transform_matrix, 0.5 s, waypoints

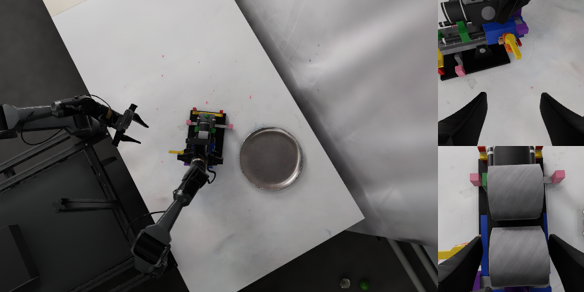R 349 -23 132, 28 42 -87, 83 -56 -1, 75. L 180 141 164, 46 -61 -64, -80 -60 0, 59. Camera 310 -223 1442, 8 14 -99, 88 -48 0
right matrix: 0.490 0.826 0.279 0.349 0.713 -0.564 0.416 -0.023 0.501 -0.005 -0.866 0.132; gripper: 0.075
left matrix: 0.387 -0.797 0.464 0.180 -0.512 -0.604 -0.610 0.141 0.767 -0.001 -0.642 0.164; gripper: 0.059

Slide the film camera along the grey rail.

right matrix: 0.485 0.827 0.284 0.349 0.714 -0.562 0.417 -0.023 0.505 0.001 -0.863 0.134; gripper: 0.072
left matrix: 0.389 -0.792 0.470 0.181 -0.510 -0.610 -0.607 0.142 0.767 -0.003 -0.641 0.164; gripper: 0.060
